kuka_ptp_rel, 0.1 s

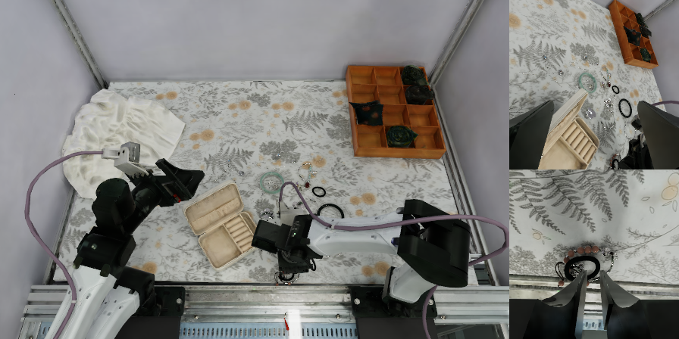R joints 71 92 49 -42 12 66, 84 -61 28, 23 2 -97, 8 -100 0, 15. L joints -16 29 28 -12 13 -39, 235 188 244, 87 -44 -20, -23 -73 64, 92. Camera -180 10 971, 51 2 -86, 1 -100 -2

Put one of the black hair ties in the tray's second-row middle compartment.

R: PTP_REL {A1 0.08, A2 -0.06, A3 0.02, A4 0.01, A5 0.00, A6 0.07}
R: GRIP(14.7)
